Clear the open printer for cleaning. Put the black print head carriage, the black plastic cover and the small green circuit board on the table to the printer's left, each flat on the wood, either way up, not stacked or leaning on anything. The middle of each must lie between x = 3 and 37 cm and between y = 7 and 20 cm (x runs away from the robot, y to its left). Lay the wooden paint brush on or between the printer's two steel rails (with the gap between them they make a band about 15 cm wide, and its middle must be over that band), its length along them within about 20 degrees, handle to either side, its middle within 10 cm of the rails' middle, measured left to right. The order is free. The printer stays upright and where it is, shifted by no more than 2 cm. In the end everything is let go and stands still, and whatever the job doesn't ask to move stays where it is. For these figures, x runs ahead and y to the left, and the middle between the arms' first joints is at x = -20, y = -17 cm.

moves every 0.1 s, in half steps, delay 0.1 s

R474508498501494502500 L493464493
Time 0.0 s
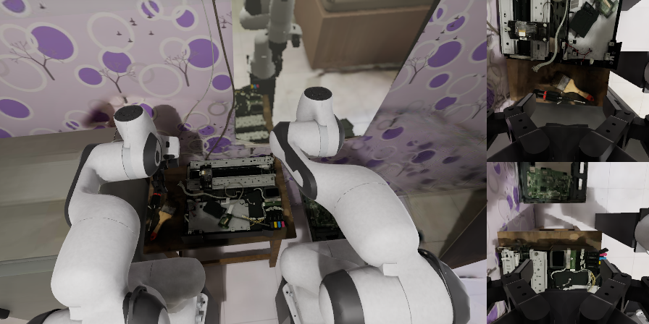C555 R541710387499600499510499400085e553626269 L426710375501600501511501401085e439627255

R446516496501488502500 L486426483
R405528491505478504500 L475380471
R374540484505472504500 L465346461
R349554474506466505500 L457328457498502501500
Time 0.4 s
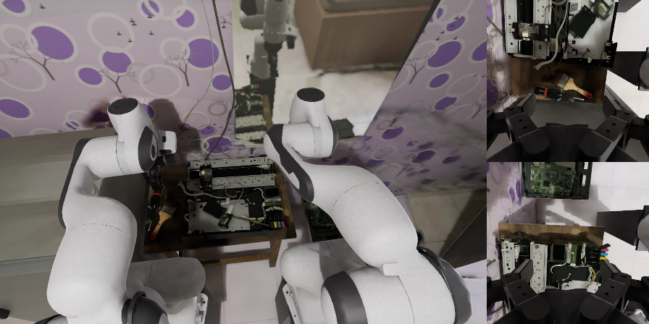C555 R534711387498600501516501401085e554626269 L426700373502600502512502401085e439628253

R339560469506464505500 L455324453
R335564467506464505500 L454324456496504501500
R335564467506464505500 L456328458494504502500
R333564468506464505500 L455330461493504500500
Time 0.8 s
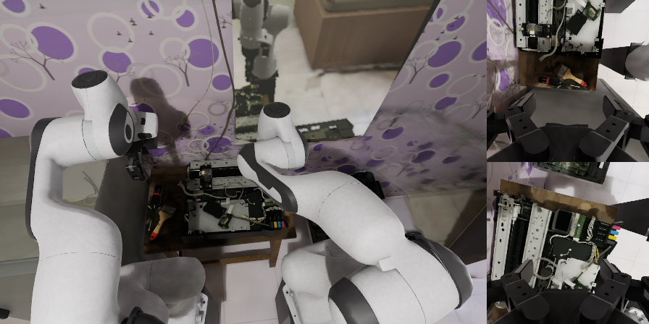C555 R510717383495600504535506407085e556625272 L420674367502600503511503401085e440631249

R333564468505464507500 L455330463491504501500
R332564469505464507462 L454336469491504501500
R331564472505464507462 L456340475491504501500
R328560475503464505465 L460362482491502501500
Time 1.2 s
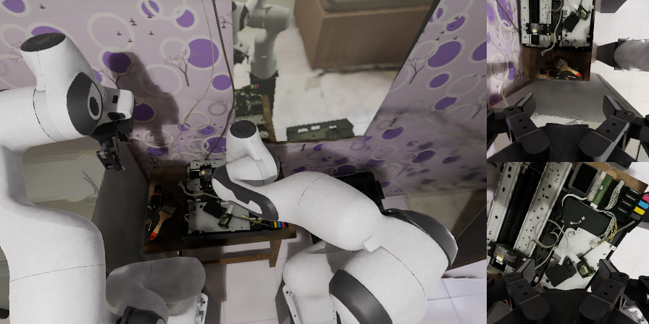C555 R485725378492599508553511416077e554622281 L416649359501600504510503401085e439629251

R323560475502464506474 L464382487490502500500
R322560476502464506483 L473424497490502500500
R320562478502464506492 L480458502490502500500
R321564479503464505500 L485482506491502501500
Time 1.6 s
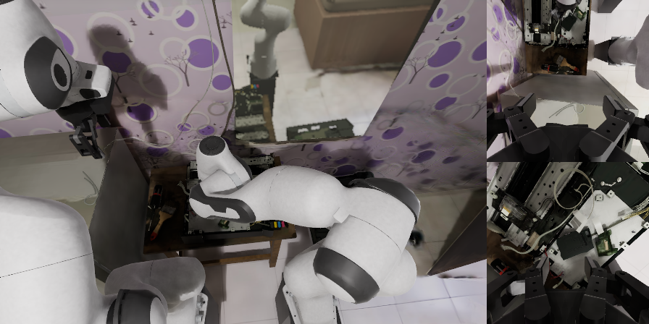C555 R460732373487599510569517429046e546619294 L412633357501600503510503401085e438626257

R320564480502464503500 L488494504491502501500
R317570480501464504500 L488498501493502500500
R314572479502464506500 L489496498494502502500
R322590481502464506500 L490496497
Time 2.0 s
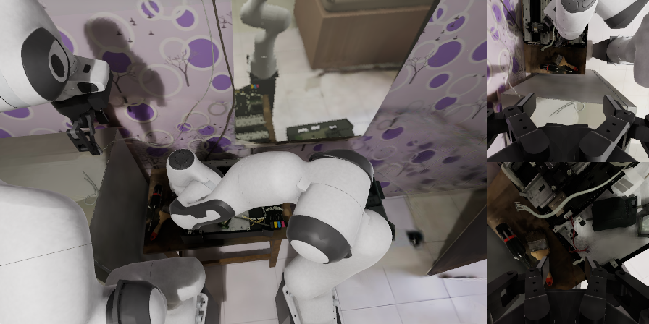C555 R436739369483598511581521445046e533620311 L412632357501600501509501400085e437625260

R330606481502464506500 L492498499
R359626484499474506500 L496498498
R385640490498482504500
R424634500498492501500
